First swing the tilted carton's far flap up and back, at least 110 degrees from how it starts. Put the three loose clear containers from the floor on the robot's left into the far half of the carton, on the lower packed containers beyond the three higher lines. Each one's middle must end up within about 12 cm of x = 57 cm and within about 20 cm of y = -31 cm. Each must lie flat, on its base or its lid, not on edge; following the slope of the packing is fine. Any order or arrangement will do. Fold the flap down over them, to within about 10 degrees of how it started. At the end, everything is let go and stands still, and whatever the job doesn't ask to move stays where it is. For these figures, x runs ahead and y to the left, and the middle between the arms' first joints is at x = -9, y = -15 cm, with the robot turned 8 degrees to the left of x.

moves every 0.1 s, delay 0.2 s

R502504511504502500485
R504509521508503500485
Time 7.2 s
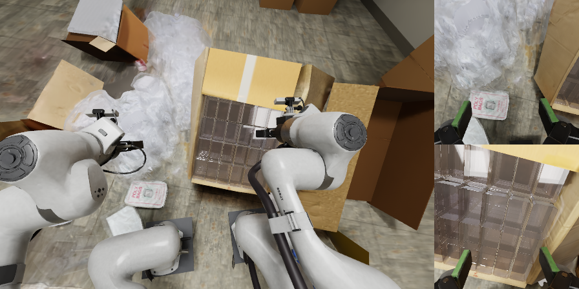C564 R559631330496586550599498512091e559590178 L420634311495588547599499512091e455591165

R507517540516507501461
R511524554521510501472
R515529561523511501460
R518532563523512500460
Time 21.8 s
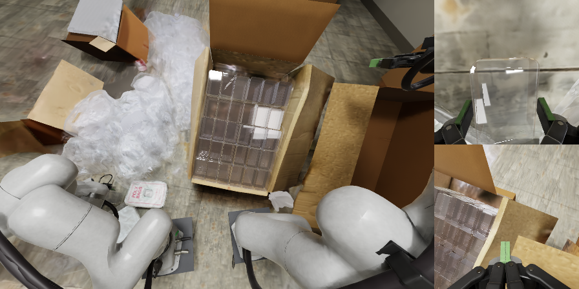C564 R632576369474564572594500534000e568564238 L337773277500600500511500599082e381608263

L502499499500500499460
L502499499500500499460
L502499499500500499460
L502499499
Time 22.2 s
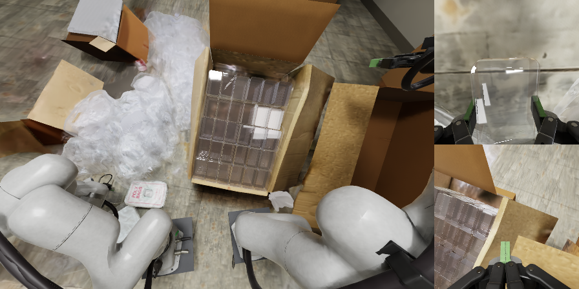C564 R632576369474564572594500534000e568564238 L337773278500600500511500599073e381608263

L502499499
L502499499
L502499499
L501486499
L501472499
L500447499
L500426498
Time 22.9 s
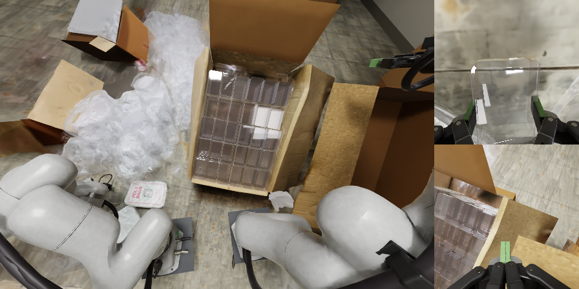C564 R632576369474564572594500534000e568564238 L337771278500600500511500599073e382606262

L504411500499501501490
L509403504499503502490
L521404515500506503490
L530409523501508504490
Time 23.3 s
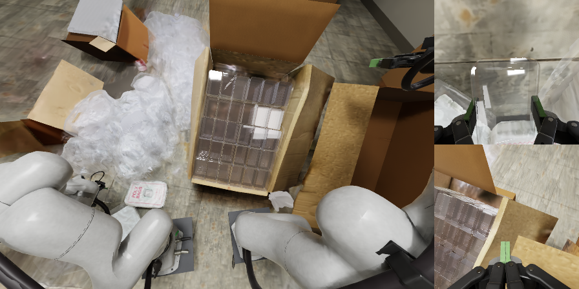C564 R632576369474564572594500534000e568564238 L336753278501600502511498599073e391593259

L539418532502510505490
L544425537503512506490
L547431542504513507490
L547433544505514508490
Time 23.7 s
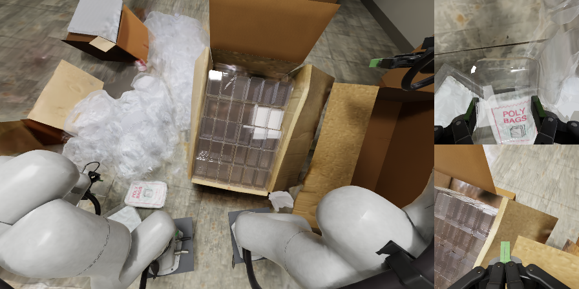C564 R632576369474564572594500534000e568564238 L343727287498600505522496598073e410575252

L546434545505514508490
L545434545505514508490
L547435546506515508490
L549436547506515508490
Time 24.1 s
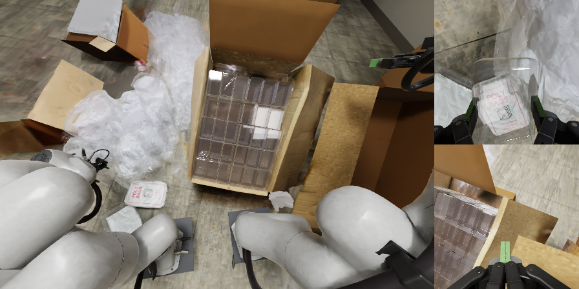C564 R632576369474564572594500534000e568564238 L357708301493599511539493592073e427566242

L553439547507516508490
L555441546507516508490
L558444545507517508490
L560446544507517508490
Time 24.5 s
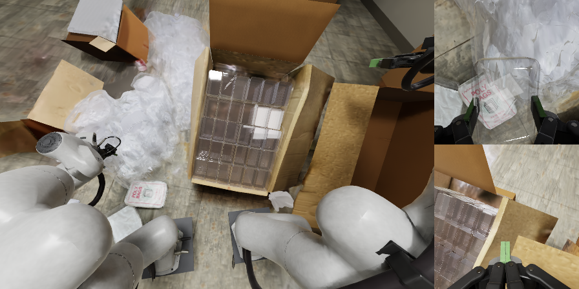C564 R632576369474564572594500534000e568564238 L372691316490598519556490582073e440563229

L563449543507518508490
L565452543507519507490
L568455541507520507490
L570457541508521507490
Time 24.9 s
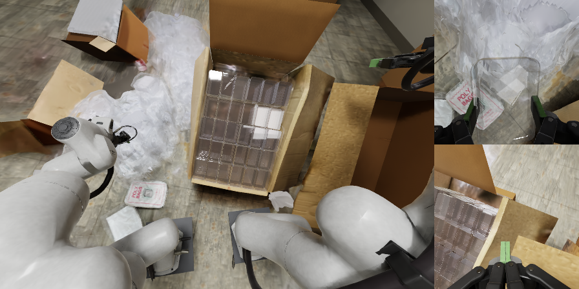C564 R632576369474564572594500534000e568564238 L391676329488595528572489568073e448563219

L572459540508522506490
L574461540508523506490
L575461542508523505490
L576460544509523505490
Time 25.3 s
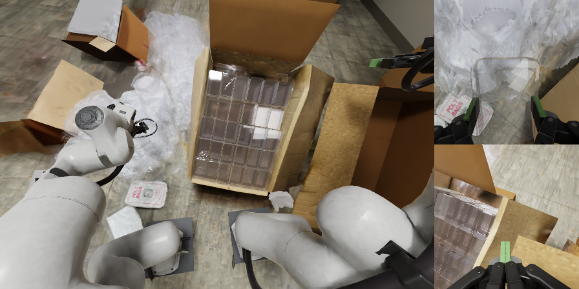C564 R632576369474564572594500534000e568564238 L413664340489592537586490549073e451564211

L577459547509524504490
L578459548509524504490
L579460549509523504490
L581463549509522503490
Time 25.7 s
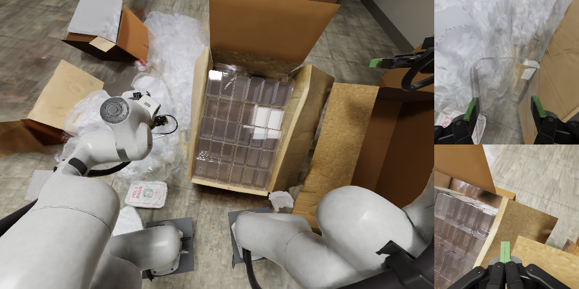C564 R632576369474564572594500534000e568564238 L435654349494589545596493526073e451565208

L584467548508520502490
L587471547507519502490
L590476543506516501490
L593479540506514501490
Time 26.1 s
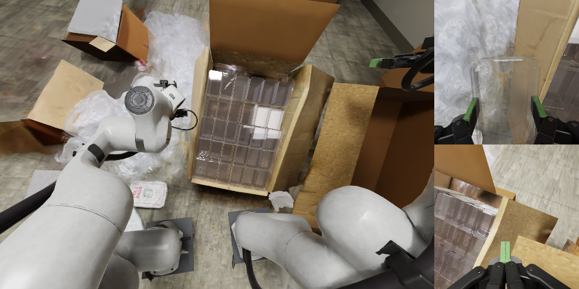C564 R632576369474564572594500534000e568564238 L459644357500586552600498503073e450564210

L594484535505510500490
L596487531505507500490
L597491525504503498490
L598494521503501497490
